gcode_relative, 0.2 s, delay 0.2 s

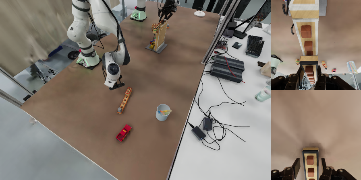R 342 -639 25, -38 30 -88, -61 -80 -1, 49. L 489 -18 297, -6 -71 -70, 100 -9 0, 31. Camera 850 -1135 850, -29 50 -82, 87 49 -1

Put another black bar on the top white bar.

T1 G91 G1 X0.0 Y0.0 Z0.0 A0.0 B0.0 C0.0 S45.1
T2 G91 G1 X0.2 Y-0.2 Z-0.5 A0.0 B0.0 C0.0 S0.2
